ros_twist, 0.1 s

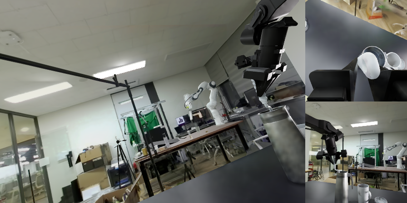R 503 31 297, 54 25 -80, 53 -84 10, 11. Camera 19 386 292, 98 -3 20, 4 -94 -34

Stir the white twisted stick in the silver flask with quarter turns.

twist: {linear: {x: -0.020, y: -0.008, z: 0.009}, angular: {x: -0.14, y: 0.03, z: 0.69}}
gripper: {position: 0.000}
